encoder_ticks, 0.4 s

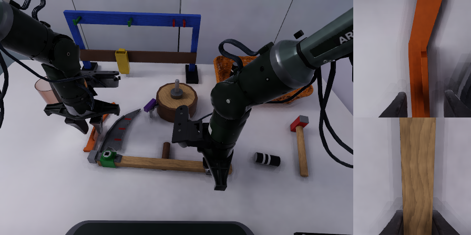R joints 44 108 -44 2 32 -44, 192 -112 21, -2 1 -100, 100 -6 -2, 20. L joints -20 108 -54 2 39 -25, 288 188 36, 0 0 -100, 2 -100 0, 31. Camera -19 -18 439, 65 -3 -76, 0 -100 3
2547,3278,1544,2070,2412,1547,20,1818,3277,1430,2074,2495,1760,31

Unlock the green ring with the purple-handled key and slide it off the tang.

2552,3281,1543,2070,2411,1541,0,1739,3273,1291,2084,2617,1796,32
